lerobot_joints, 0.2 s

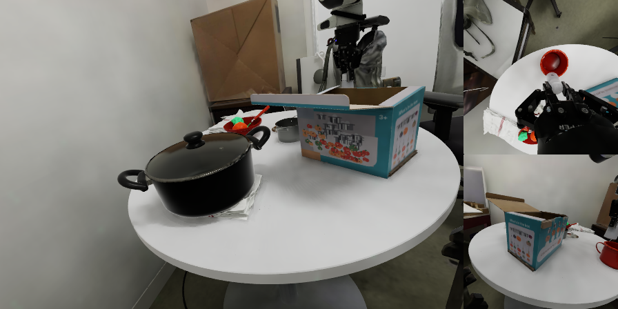R joints -26 42 -4 -89 3 131 -91, 616 -345 154, 1 -1 -100, -86 50 -1, 34. Camera 193 471 313, 77 -49 -40, -60 -77 -21
{"j1.pos": -26.1, "j2.pos": 41.9, "j3.pos": -3.9, "j4.pos": -88.6, "j5.pos": 3.3, "j6.pos": 130.7, "j7.pos": -90.7, "grip.pos": 38}

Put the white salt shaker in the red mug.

{"j1.pos": -27.8, "j2.pos": 40.9, "j3.pos": -4.0, "j4.pos": -89.6, "j5.pos": 3.2, "j6.pos": 130.1, "j7.pos": -92.8, "grip.pos": 0}
